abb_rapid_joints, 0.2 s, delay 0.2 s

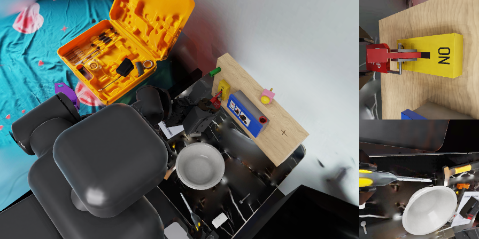R joints 27 -92 41 -168 -9 48 -13, 160 -151 103, 43 45 -78, 90 -12 43, 23. L joints 1 17 -15 -115 34 54 24, 512 142 49, 80 -13 -58, -14 -99 3, 37. Camera 33 -205 1086, 30 34 -89, 75 -66 0
T_ROB_R: MoveAbsJ [27.3,-91.6,40.9,-167.6,-9.3,47.8,-13.2], vmax, fine, tool0;
T_ROB_R: g_MoveTo 22.6;
T_ROB_L: MoveAbsJ [0.6,17.0,-15.4,-114.9,33.9,53.5,23.5], vmax, fine, tool0;
T_ROB_L: g_MoveTo 36.6;

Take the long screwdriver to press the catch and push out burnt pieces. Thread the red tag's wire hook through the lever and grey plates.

T_ROB_R: MoveAbsJ [27.0,-91.4,40.5,-167.6,-9.4,47.9,-13.0], vmax, fine, tool0;
T_ROB_R: g_MoveTo 0.0;
T_ROB_L: MoveAbsJ [0.7,17.7,-15.1,-114.9,34.3,53.3,23.3], vmax, fine, tool0;
T_ROB_L: g_MoveTo 0.0;
